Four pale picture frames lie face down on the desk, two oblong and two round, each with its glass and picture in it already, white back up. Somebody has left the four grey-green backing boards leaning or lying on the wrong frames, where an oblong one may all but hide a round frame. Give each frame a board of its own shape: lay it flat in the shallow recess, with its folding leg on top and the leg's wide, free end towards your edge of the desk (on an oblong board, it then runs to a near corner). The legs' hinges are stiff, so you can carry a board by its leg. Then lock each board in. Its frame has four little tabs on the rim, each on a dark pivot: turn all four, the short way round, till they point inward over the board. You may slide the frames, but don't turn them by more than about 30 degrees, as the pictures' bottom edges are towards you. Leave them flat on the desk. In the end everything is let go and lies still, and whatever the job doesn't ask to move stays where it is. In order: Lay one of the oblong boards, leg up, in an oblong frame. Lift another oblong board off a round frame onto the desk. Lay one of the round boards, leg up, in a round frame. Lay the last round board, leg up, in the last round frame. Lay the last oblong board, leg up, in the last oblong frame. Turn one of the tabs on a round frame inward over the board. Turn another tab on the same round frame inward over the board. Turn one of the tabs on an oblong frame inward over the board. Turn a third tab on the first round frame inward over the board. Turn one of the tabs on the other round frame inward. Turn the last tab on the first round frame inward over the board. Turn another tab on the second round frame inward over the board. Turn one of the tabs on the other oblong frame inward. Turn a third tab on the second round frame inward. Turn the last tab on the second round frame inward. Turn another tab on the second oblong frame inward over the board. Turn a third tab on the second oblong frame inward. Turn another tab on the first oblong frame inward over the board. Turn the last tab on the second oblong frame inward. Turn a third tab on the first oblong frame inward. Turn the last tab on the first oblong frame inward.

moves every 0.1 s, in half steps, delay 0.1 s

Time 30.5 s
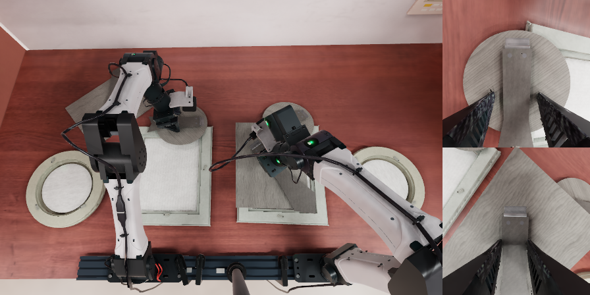C570 R529676310481595525580501560040 L462695346531594484506481402066

hold
hold
hold
hold
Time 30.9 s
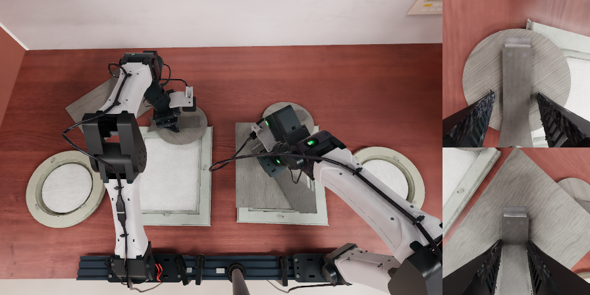C570 R529676310481595525580501560040 L462695346531594484507481402066

L501502502502500499460
L500506500502500499460
L499506498500500500460
L501506497500500500461
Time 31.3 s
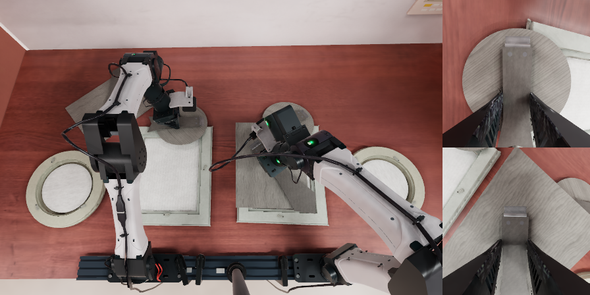C570 R529676310481595525580501560040 L462695346530594484507481402040

L501506497500500500461
L501506497500500500461
L501506497
L501506497
L500492496
L499478494
L497458495
L492438498504496500490
L484426500516488500490
